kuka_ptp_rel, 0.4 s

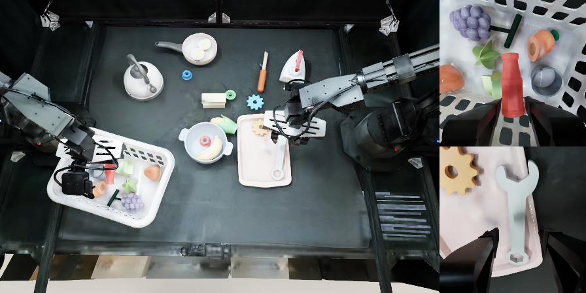R joints 4 -6 40 1 55 106, -30 -190 58, -1 0 -100, -19 -98 0, 39. L joints -28 -23 51 -2 57 63, -101 281 77, -4 -5 -100, 2 100 -5, 26. Camera -318 -13 784, 35 0 -94, 2 -100 0

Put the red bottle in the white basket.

R: PTP_REL {A1 0.05, A2 -0.02, A3 0.08, A4 -0.01, A5 -0.04, A6 0.05}
R: GRIP(39.1)
L: PTP_REL {A1 -0.23, A2 0.45, A3 0.20, A4 0.12, A5 -0.73, A6 -0.30}
L: GRIP(0.0)
